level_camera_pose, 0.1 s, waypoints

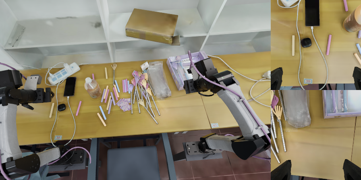R 283 698 392, -9 91 41, 98 1 19, 65. L -479 661 327, -3 89 46, 100 0 6, 90. Camera 974, -2 88 47, 100 2 0
R571675348491591541598501519065 L380665332497589546600500506090

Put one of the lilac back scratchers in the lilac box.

R553680353495589545599501510046
